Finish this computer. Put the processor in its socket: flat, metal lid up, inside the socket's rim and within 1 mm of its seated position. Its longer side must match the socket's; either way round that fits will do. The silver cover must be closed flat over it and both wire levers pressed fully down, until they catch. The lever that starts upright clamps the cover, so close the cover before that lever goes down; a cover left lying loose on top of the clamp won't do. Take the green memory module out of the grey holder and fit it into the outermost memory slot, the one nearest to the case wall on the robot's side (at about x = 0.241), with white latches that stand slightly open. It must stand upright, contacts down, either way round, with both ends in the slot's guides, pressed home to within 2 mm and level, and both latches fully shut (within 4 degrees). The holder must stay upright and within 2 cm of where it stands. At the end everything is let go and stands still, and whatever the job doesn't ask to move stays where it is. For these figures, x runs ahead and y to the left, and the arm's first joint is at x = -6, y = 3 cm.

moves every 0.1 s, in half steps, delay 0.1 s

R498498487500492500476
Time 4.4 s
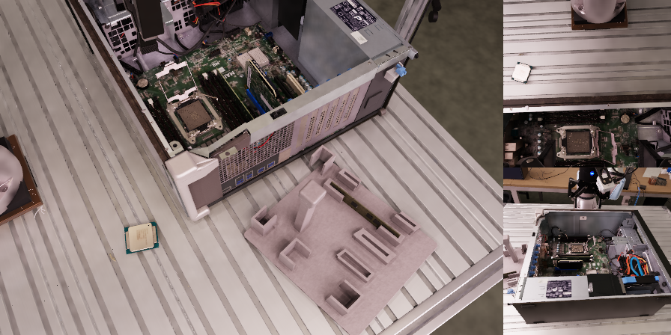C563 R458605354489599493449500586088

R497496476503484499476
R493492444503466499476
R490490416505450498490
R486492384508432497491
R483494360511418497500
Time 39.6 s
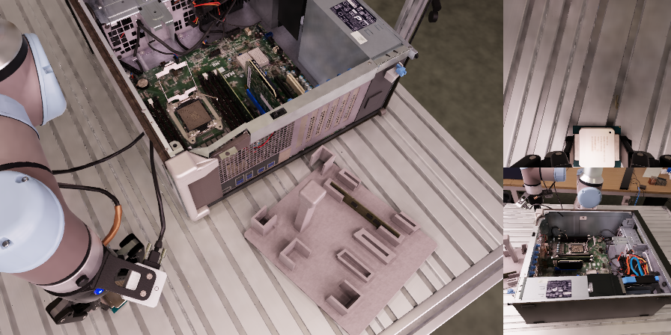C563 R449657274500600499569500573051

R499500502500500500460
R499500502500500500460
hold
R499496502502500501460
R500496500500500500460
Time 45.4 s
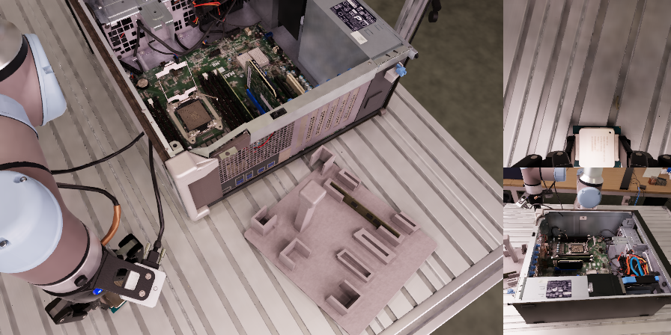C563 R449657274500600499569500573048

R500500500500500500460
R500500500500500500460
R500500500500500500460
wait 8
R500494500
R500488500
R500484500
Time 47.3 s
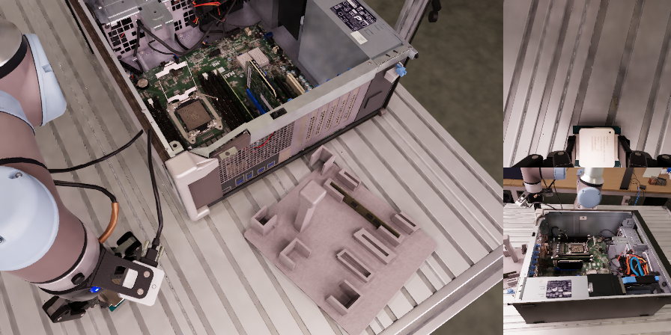C563 R449655275500600500569500573048

R501496498
R502496496
R502498496
R501498498
hold
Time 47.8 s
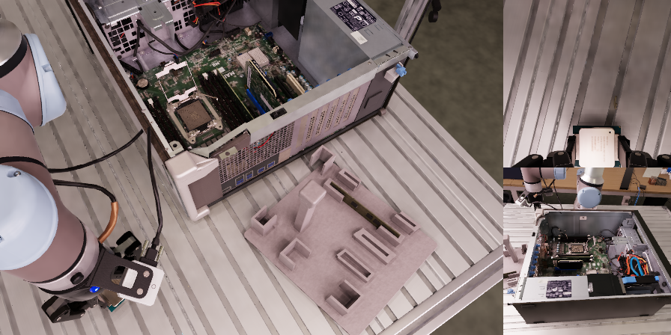C563 R449655275500600500569500573048

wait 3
R500484500
R500468500
R504428509502492501490
R506394519502486501490
R511358535500472500490
R514332550500462500490
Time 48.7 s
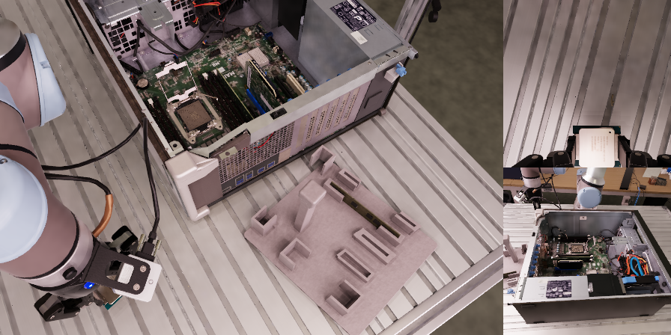C563 R449647275500600500567500574048

R519316564500454500490
R520308574500448500490
R525316594500442500490
R530324611500434500490
R538354639500426500490
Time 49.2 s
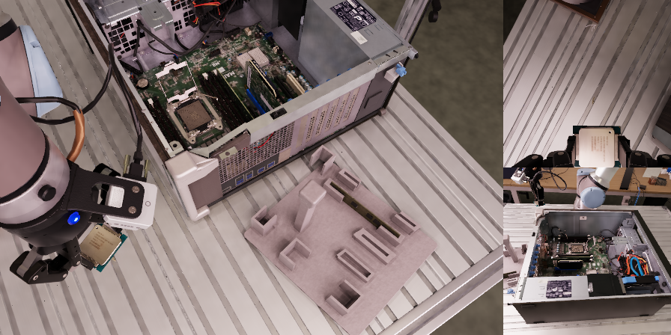C563 R452621284500600500547500588048

R545382661500420500490
R552420681500416500490
R556450692500414500490
R558472700500412500490
R559488702500412500490
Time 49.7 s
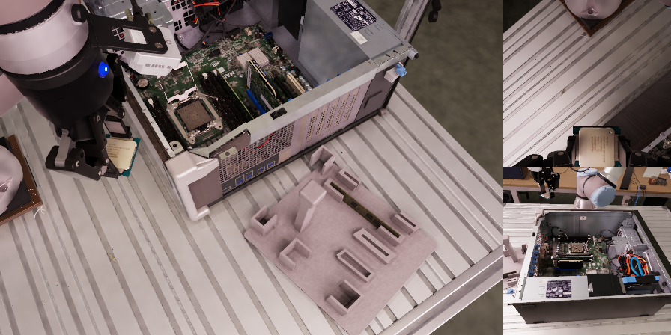C563 R460604308500600500508500600048

R559504702500414500490
R559518702500414500490
R552558685500422500490
R548594667500430500490
R534636624500448500490
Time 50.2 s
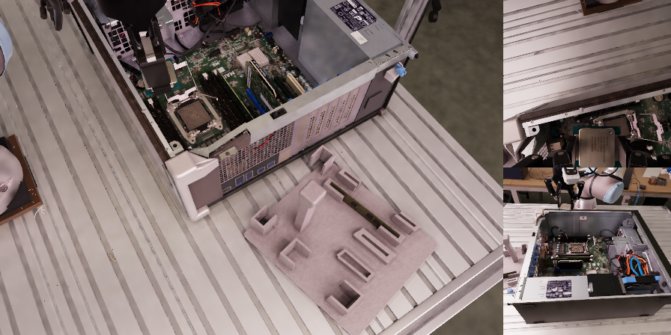C563 R470607340501600500460500592048

R522670588500464500490
R511680553500478500490
R503680529500488500490
R499658515500494500490
R496638507
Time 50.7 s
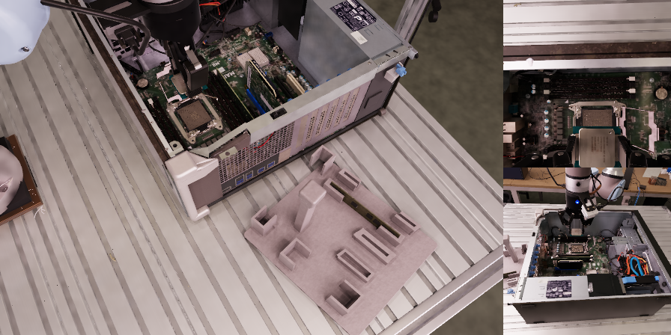C563 R473629350501600500447500585048

R495606504
R496580503
R496552503
R497532501
R497518501
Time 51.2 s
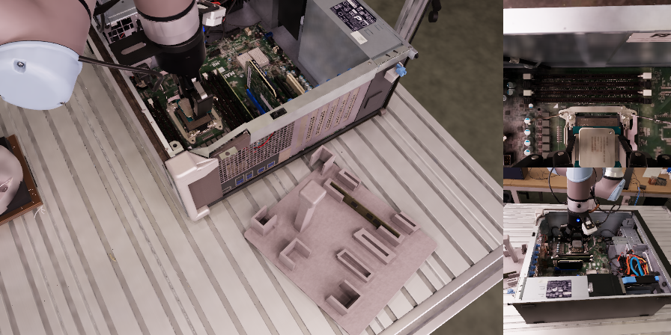C563 R473644351501600500446500584048

R497510501
R497506501
R497504501
R497504501
hold
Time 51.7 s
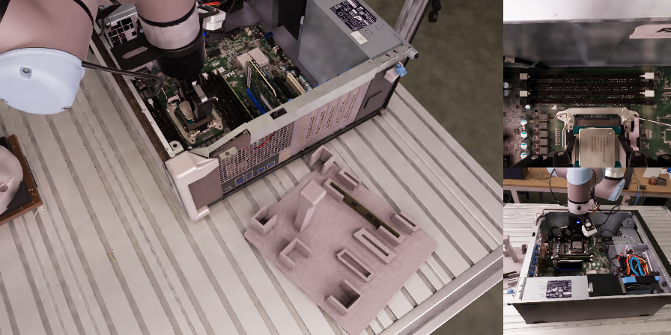C563 R473646351501600500446500584048

hold
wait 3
R500508500
R500516500
R500522500
R500524500
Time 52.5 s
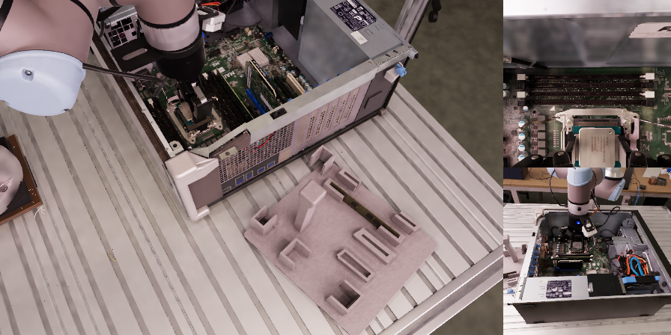C563 R472647351501600500446500584048

R500522500
R500520500
R500514500
R500508500
R500504500
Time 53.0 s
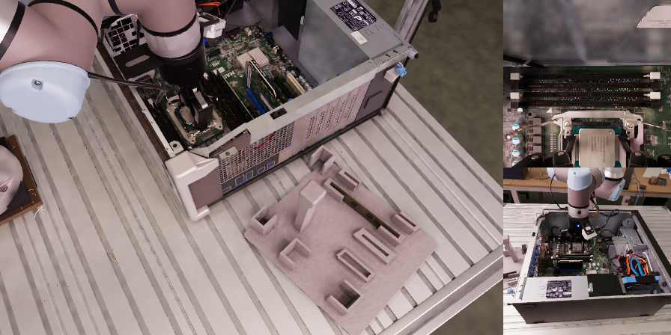C563 R472650351501600500446500584048

hold
hold
hold
R500500500500500500514
R500500500500500500507
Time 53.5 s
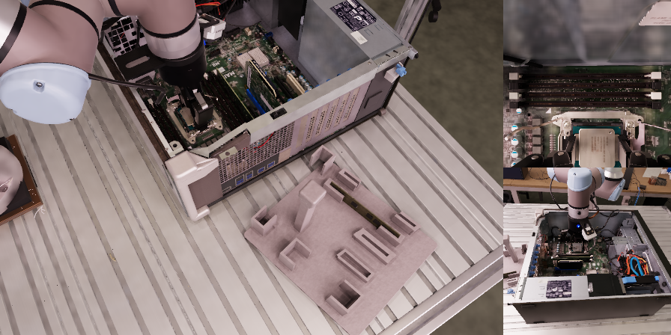C563 R472650351501600500446500584048

R500500500500500500507
R500500500500500500507
hold
hold
hold
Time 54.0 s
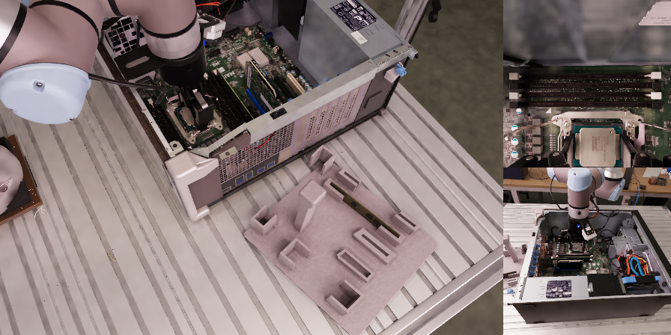C563 R472650351501600500446500584055

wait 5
R500488500
R500474500
R500458500
R502442501
R502446501
R502452501
R503466499
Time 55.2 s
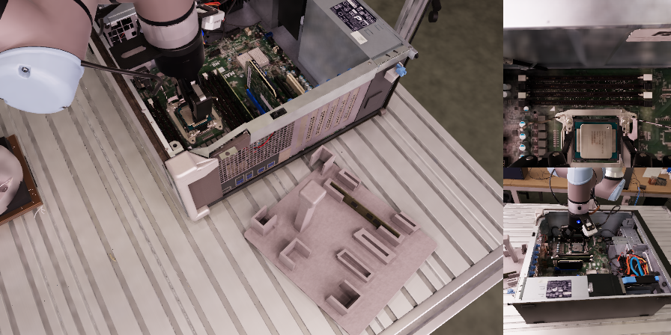C563 R472645351500600500446500584055

R503478499
R503486499
R503492499
R503494499
hold
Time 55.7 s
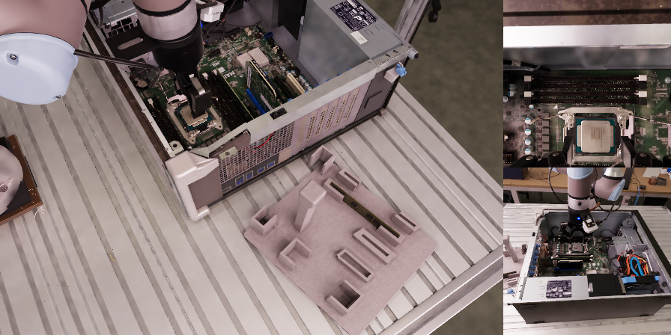C563 R472642351500600500446500584055

hold
hold
hold
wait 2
R498486504500500500477
R496468507500500500477
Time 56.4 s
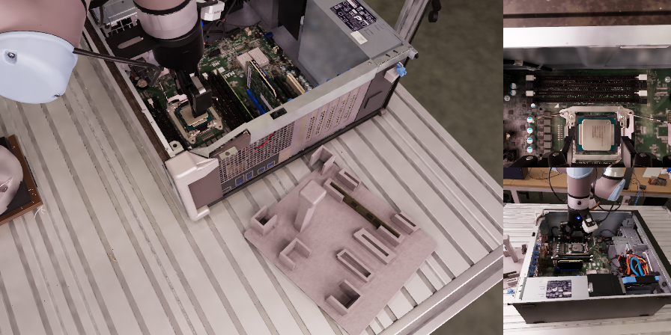C563 R473641351501600500446500584055

R488450523500500500477
R480434535
R467442555500500500492
R456454572
R450474578
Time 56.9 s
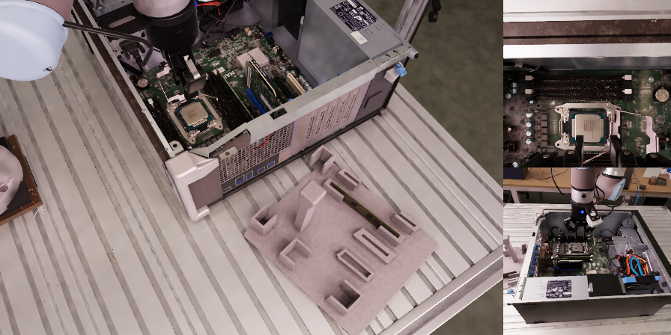C563 R471634355501600500446500584032

R448490581
R454506571
R460518560
R471528543
R478538529
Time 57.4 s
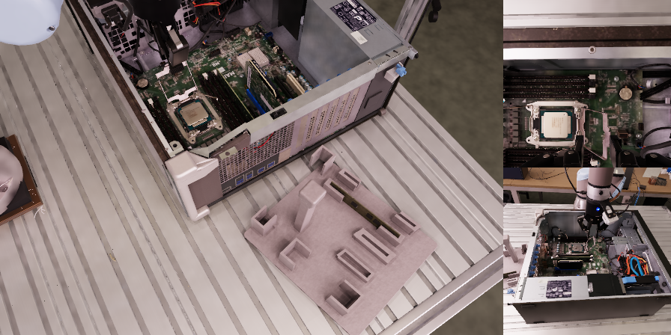C563 R464633366501600500446500584032

R490538511
R499536497
R508526484
R513514475
R522500462
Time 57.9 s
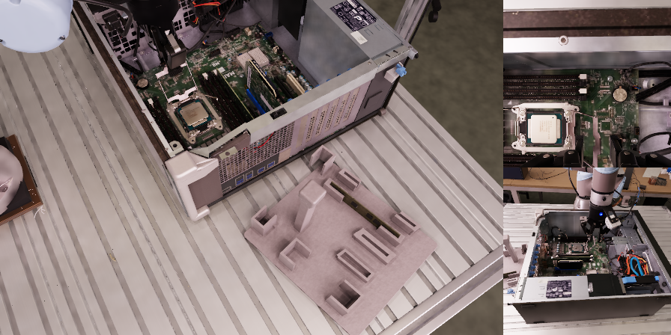C563 R463637367501600500446500584032

R527490453
R534488443
R540486437
R541498434
R541508434
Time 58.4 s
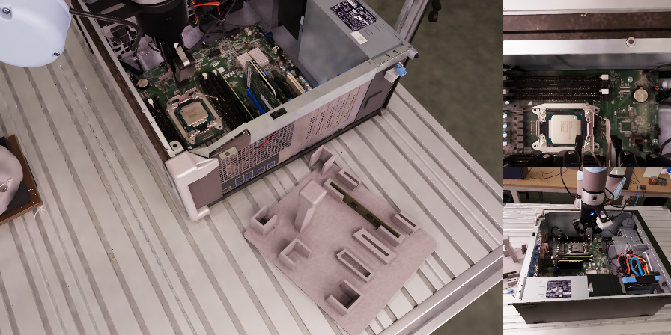C563 R467636360501600500446500584032

R538522441
R535534446
R528544456
R521550464
R517548468
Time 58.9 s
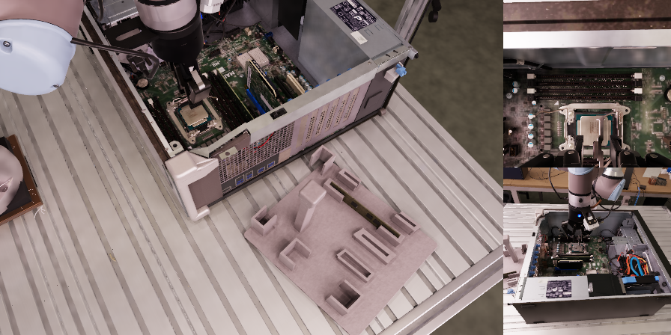C563 R473639351501600500446501584032

R516544470
R515534472
R514528473
R510518481
R506512488
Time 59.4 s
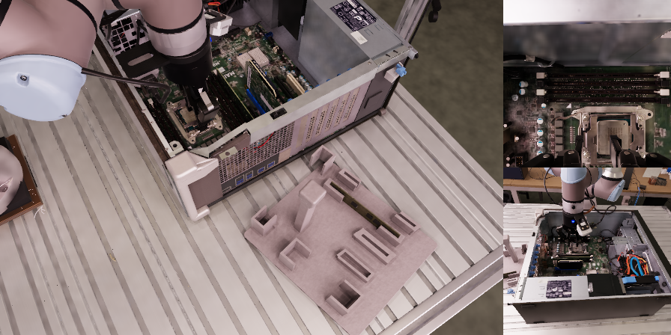C563 R476645347501600500446501584032

R503508495
R499506497
R498504499
hold
hold
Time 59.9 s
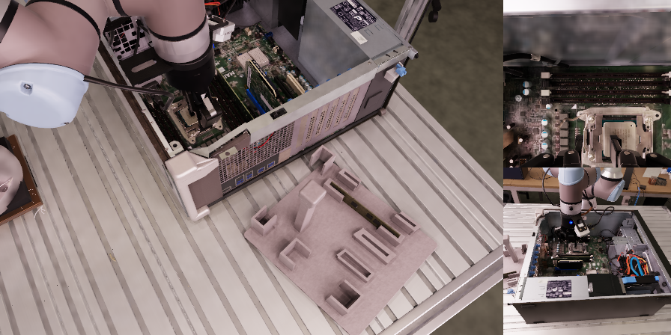C563 R477646345501600500446500584032

hold
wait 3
R503482499500500500468
R504464497500500500468
R508444489496500498468
R514432478493500496490
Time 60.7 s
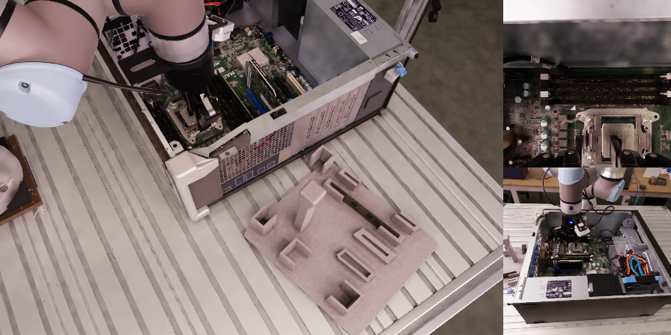C563 R476645345500600500446500584024

R523436460487500491483
R530442448480500487500
R527454440476500485500
R523464438476500485500
R506474442481500488500
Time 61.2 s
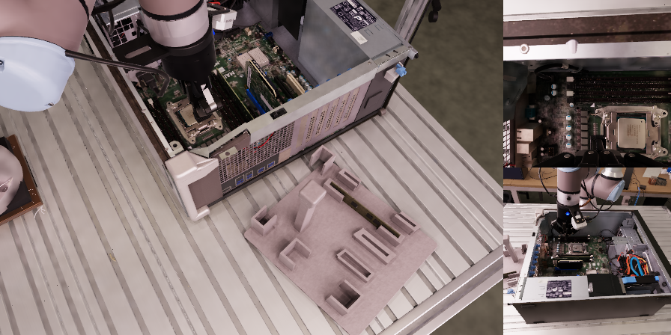C563 R479636339505600492447510584000

R488482446487500491500
R474490455492500494500
R466494462496500495500
R466496473
R469496482
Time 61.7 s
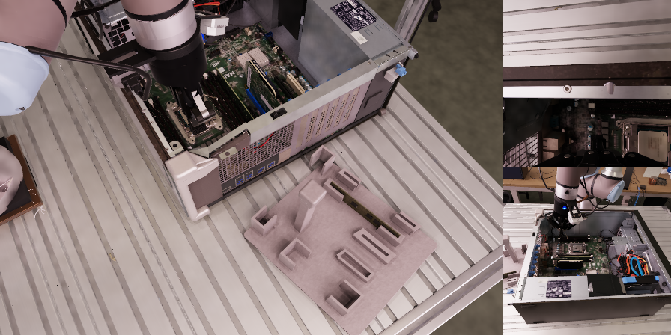C563 R477634332509599486447516583000

R472496497
R476494508
R468498531
R461500549
R453510568
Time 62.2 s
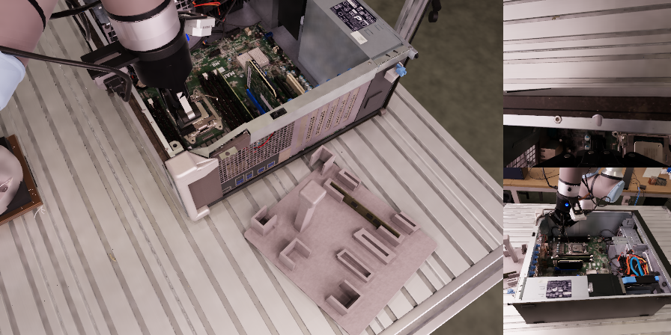C563 R473634332510599486447517583000

R448520579
R448536579
R450550573
R459562562
R467570550
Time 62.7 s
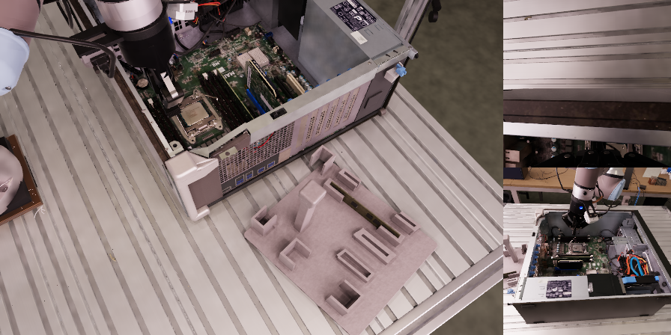C563 R466638343510599486447517583000

R477564535
R483558523
R488546514
R493536510
R495524504
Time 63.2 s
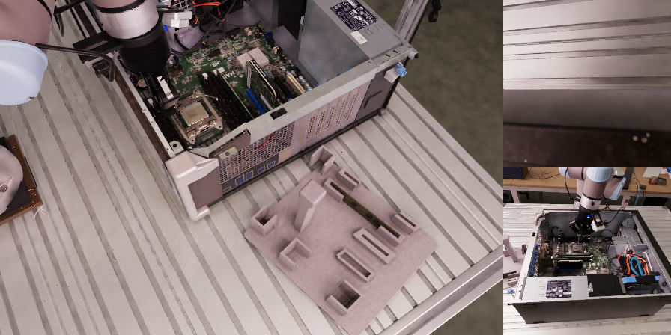C563 R462647349510599486447517583000

R498514504
R497510501
R499504502
hold
hold
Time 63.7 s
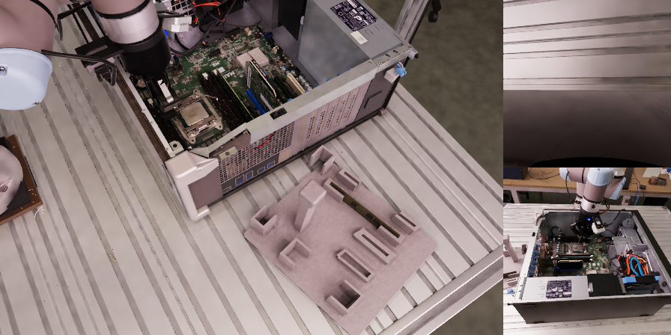C563 R462649349510599486447517583000

hold
R500484500
R500466500
R512448504501500503500
R525432508505500503500
R546436515510500507500
R565444523515500510500
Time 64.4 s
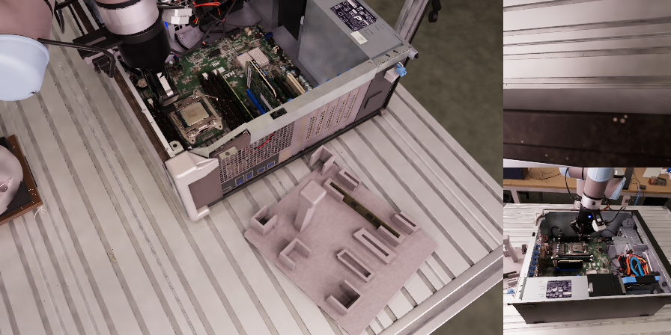C563 R463644350509599487447516583000

R578454527519500512500
R588462530520500513500
R582474529519500512500
R575482525517500511500
R563498517512500506500
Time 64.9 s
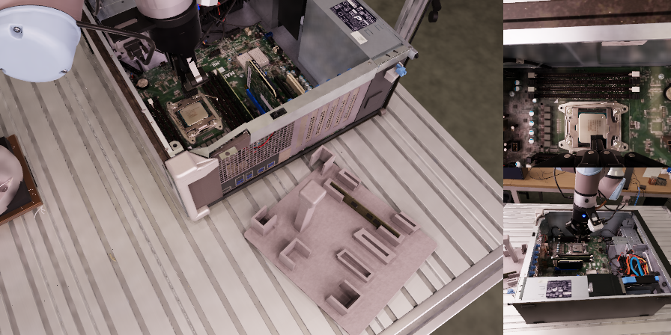C563 R474638354503600495446505584000

R553512512509500505500
R542526502
R535536493
R529546488
R525554482
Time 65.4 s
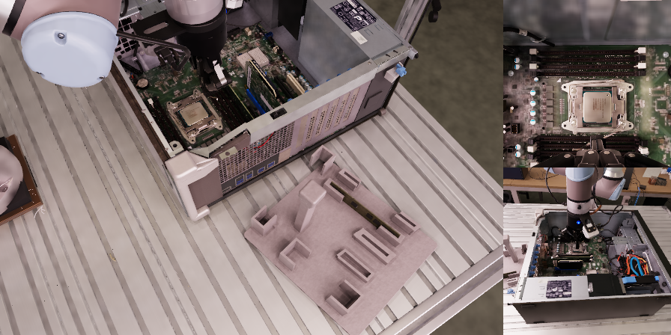C563 R481640355500600500446500584000

R518552482
R512550486
R507540490
R504532493
R503520495
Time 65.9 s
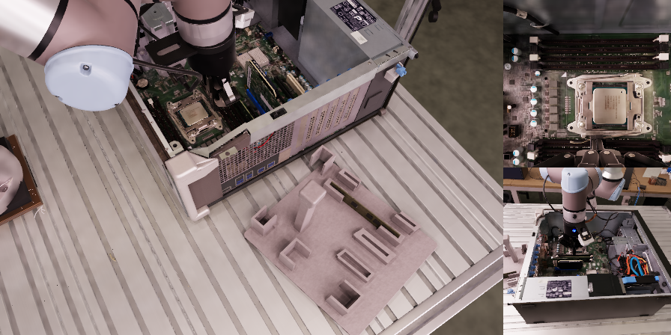C563 R484647353500600500446500584000

R502512496
R501506498
R499504497
hold
hold
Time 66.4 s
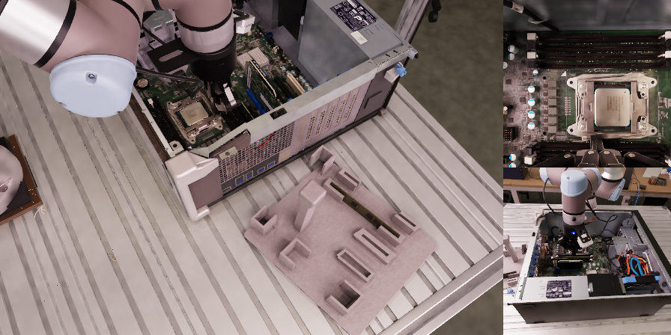C563 R484649353500600500446500584000

hold
R501484498500500500528
R500468500500500500528
R504428497500504500528
R507392495500508500527
R518356487500524500513
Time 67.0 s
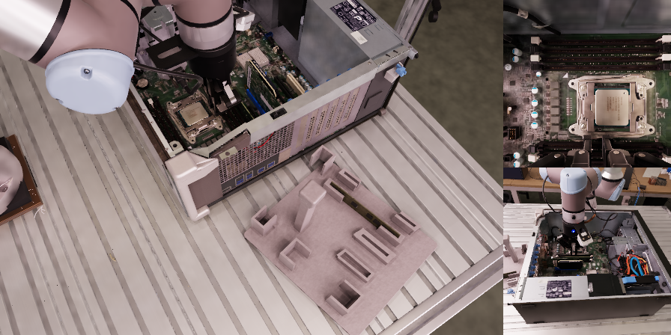C563 R484646353500600500447500585022

R526330480500540500500
R539316468500554500500
R550308461500566500500
R574328440500576500500
R595348421498582499500
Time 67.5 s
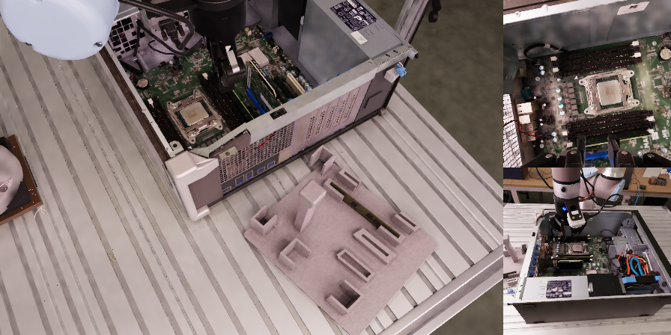C563 R489622349500600500466500594028

R619388402498586499500
R636424386498586499500
R647456378500584500500
R655476371501584498500
R659488369501582498500
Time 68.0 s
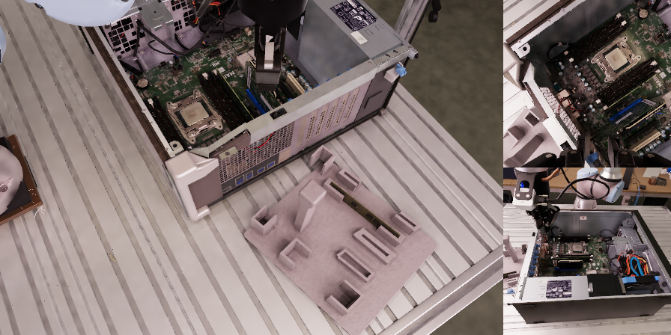C563 R506606335500600500509500600028

R661494370501582498500
R661500370500582500500
R660504371500580500500
R642526384500572500500
R626546397500564500500
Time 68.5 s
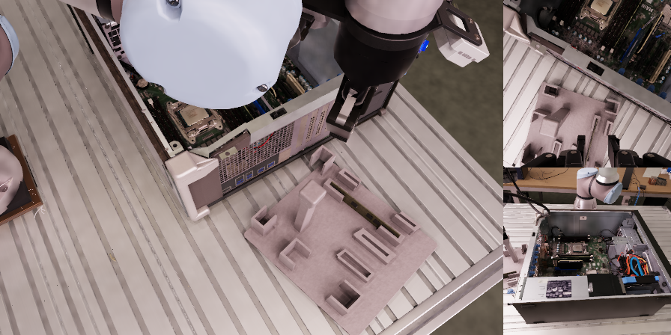C563 R530606315500600500549500587028

R588566426500544500500
R556578453500528500500
R532572474500516500500
R515560488500508500500
R507542495
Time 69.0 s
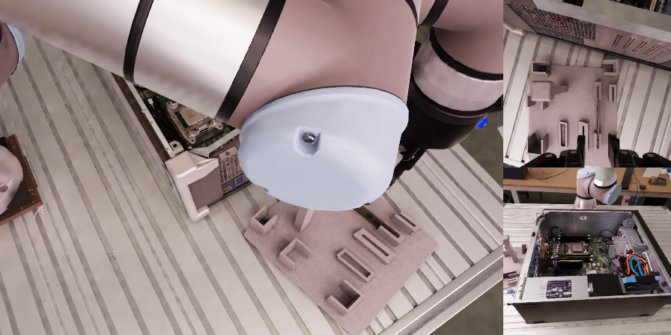C563 R543615304500600500567500574028

R503526499
R502514501
R502506501
hold
hold
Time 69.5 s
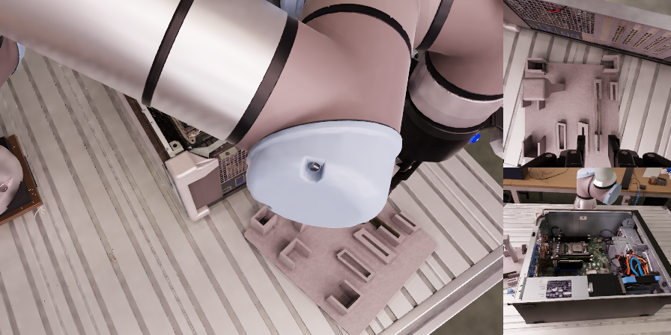C563 R544619304500600500568500573028

hold
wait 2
R501516503500500500488
R500532504500498500488
R503574508500498500488
R501610512
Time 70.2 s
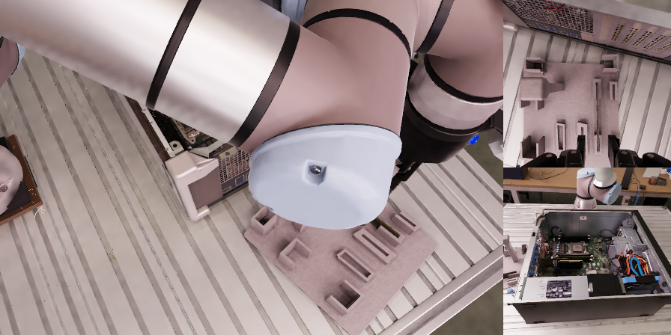C563 R544621304500600500568500573022

R502634513500496500500
R502646513
R502638510
R499626506
R498600504
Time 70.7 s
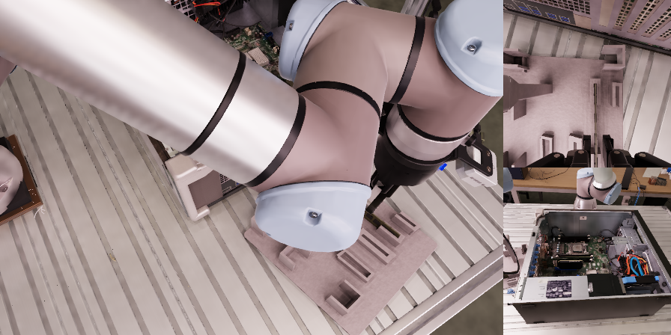C563 R545639306500600500567500574016

R496578503
R497550501
R497530501
R497516501
R497508501
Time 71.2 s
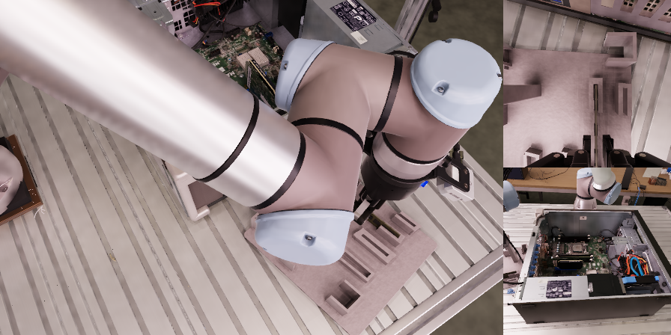C563 R545650306500600500567500574016

R498504499
hold
hold
hold
hold
R500500500500500500484
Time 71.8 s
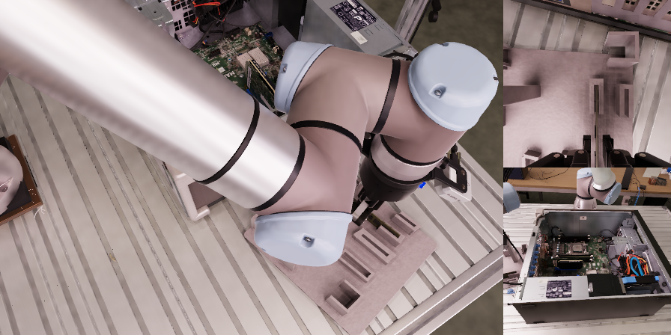C563 R544651306500600500567500575016

R500500500500500500484
R500500500500500500484
hold
hold
hold
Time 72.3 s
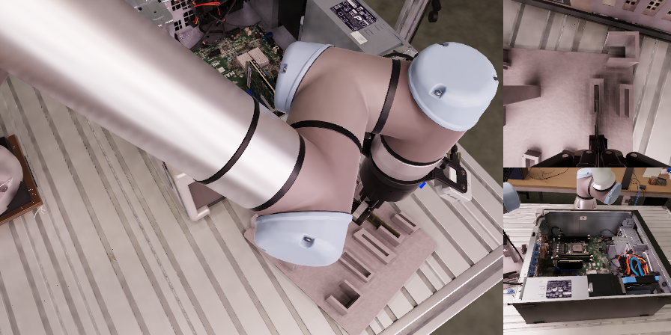C563 R544651306500600500567500575003

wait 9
R500482500
R500466500
R500422500
R503382499
R503342499
R503314499
R495298504
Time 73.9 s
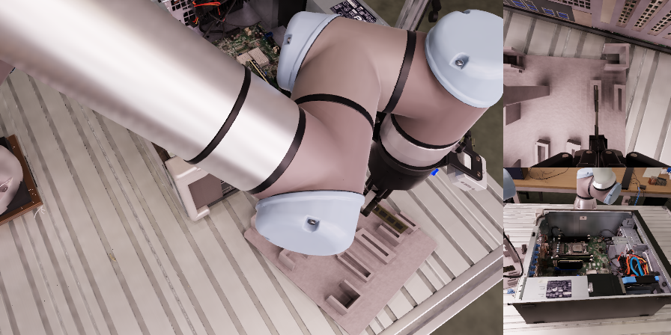C563 R544639306499600500567500575003

R489288508
R456302529496506503497
R426318547495510506497
R388362572493514510497
R358402591491516513497
